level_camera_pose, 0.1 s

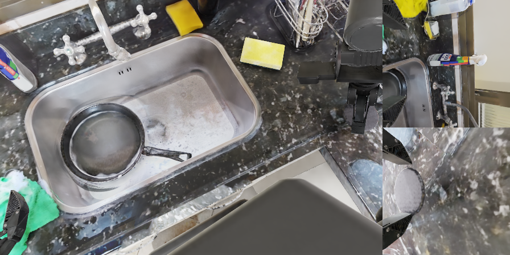R 423 612 258, 44 88 -17, 35 0 94, 87. L -380 506 61, -19 29 94, 98 -1 20, 108. Camera 821, 0 94 34, 100 0 0
R606653314544588483535500594087 L405627265481529594598499520108

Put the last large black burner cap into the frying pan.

R598653315542589484534500594074
